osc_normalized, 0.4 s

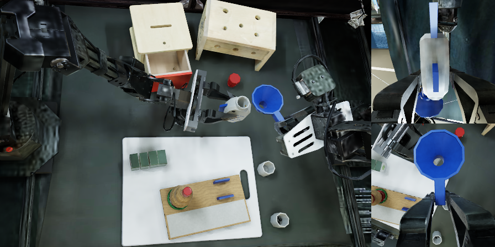R -52 -112 276, 46 21 -86, 43 -90 1, 14. L 23 -54 166, -22 -97 0, 97 -22 0, 33. Camera -252 200 863, 32 -18 -93, -6 -98 17

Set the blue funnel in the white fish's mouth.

[0.136, 0.088, 0.016, -0.013, 0.008, -0.007, 0.98, 0.000, 0.000, 0.000, 0.000, 0.000, 0.000, 0.34]
